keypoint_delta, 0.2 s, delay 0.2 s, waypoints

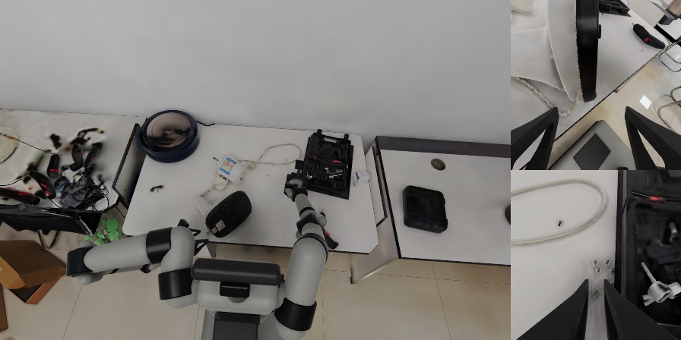R 236 1245 730, 13 62 77, 99 -1 -16, 15. L -201 1180 385, 78 41 46, 61 -37 -70, 67. Camera 1284, 2 85 52, 100 -2 0

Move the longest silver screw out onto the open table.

R496513497492501501501501500 L500500500503498497498501504
